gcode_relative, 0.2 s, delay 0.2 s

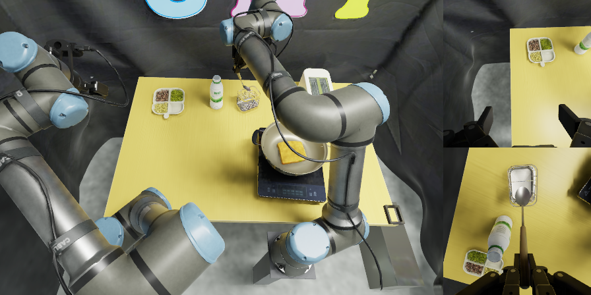R 673 -94 269, -11 23 -97, -90 -43 0, 13. L 376 367 418, 48 -1 -88, -1 -100 0, 88. Camera -177 -27 1035, 52 -1 -85, 2 -100 3

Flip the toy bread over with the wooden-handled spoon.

T1 G91 G1 X1.1 Y-3.4 Z-32.6 A-0.1 B-0.2 C0.4 S0.1
